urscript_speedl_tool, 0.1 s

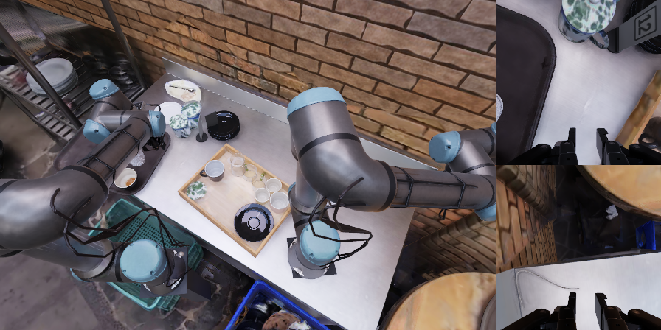R 604 810 383, 0 100 0, -63 0 -78, 24. L -372 850 603, 27 96 -1, 96 -27 -5, 27. Camera 1000, -2 86 52, 100 2 0

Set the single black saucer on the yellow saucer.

speedl(in_tool([0.016, -0.004, -0.007, 0.00, 0.00, -0.04]), a=5) # right
rq_move(185) # right
speedl(in_tool([-0.143, 0.213, 0.117, -0.37, -0.12, 0.27]), a=5) # left
rq_move(180) # left
